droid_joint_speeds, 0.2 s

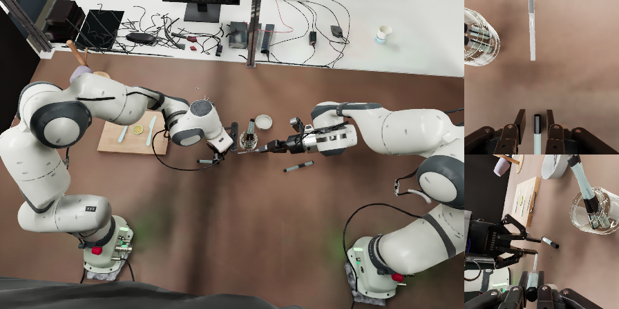R joints 26 11 12 -139 107 133 -73, 360 -70 167, -2 89 -45, 23 -43 -87, 14. L joints 5 25 -52 -132 26 153 23, 355 100 93, 0 -18 -98, -100 -2 1, 28. Camera -146 23 1168, 43 3 -90, 8 -100 1

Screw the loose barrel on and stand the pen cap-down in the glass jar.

[0.00, 0.00, 0.00, 0.00, 0.00, 0.00, 0.00, 1.00, 0.00, -0.07, 0.13, -0.11, 0.13, -0.13, -0.03, 0.68]
